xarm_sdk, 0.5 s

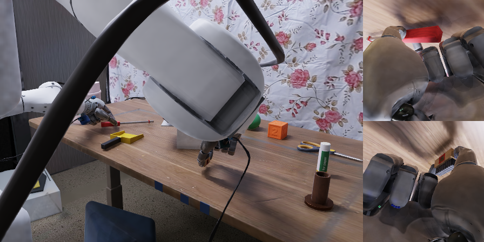R 427 -176 30, -2 20 -98, -99 -16 -1, 39, tips -60 -144 231, -58 -194 231, -25 -142 131, -7 -151 124, 12 -154 121. L 498 336 19, 53 -23 -82, 40 92 0, 14, tips -51 153 224, -51 176 225, -20 145 129, -1 149 123, 18 154 119. Camera -250 -674 394, 72 63 -28, 66 -75 0
right.set_servo_cartesian([426.8, -176.2, 29.7, -179.3, 11.3, -80.5])
right.set_gripper_position(348)
right.move_thumb(-59.9, -143.9, 230.8)
right.move_index(-58.4, -194.1, 230.9)
right.move_middle(-25.5, -142.3, 130.8)
right.move_ring(-7.0, -150.6, 123.7)
right.move_little(12.3, -154.4, 120.8)
left.set_servo_cartesian([498.3, 336.3, 19.3, -179.7, 35.4, 156.9])
left.set_gripper_position(127)
left.move_thumb(-50.7, 152.8, 224.2)
left.move_index(-51.1, 176.1, 224.9)
left.move_middle(-20.3, 145.4, 129.0)
left.move_ring(-1.0, 148.7, 123.5)
left.move_little(18.0, 153.6, 118.7)

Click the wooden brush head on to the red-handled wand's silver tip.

right.set_servo_cartesian([432.5, -159.4, 124.1, -191.4, 40.8, -91.4])
right.set_gripper_position(0)
right.move_thumb(-60.0, -143.7, 230.8)
right.move_index(-58.3, -193.8, 230.9)
right.move_middle(-25.5, -142.4, 130.7)
left.set_servo_cartesian([434.6, 275.0, 72.4, -177.2, 47.6, 147.9])
left.set_gripper_position(0)
